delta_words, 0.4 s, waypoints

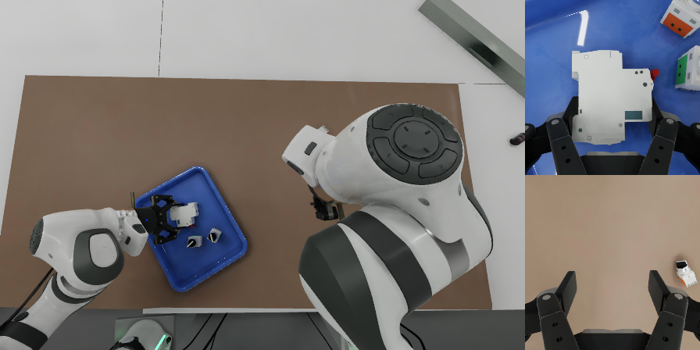R 126 502 50, 1 100 0, -14 1 99, 71. L -244 733 -21, 51 85 8, 16 0 -99, 69. Camera 751, 2 99 15, 100 -2 0

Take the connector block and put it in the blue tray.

R left 2 down 1 away 3 tipaway 0 close 1 L right 2 away 6 tipaway 0 close 40
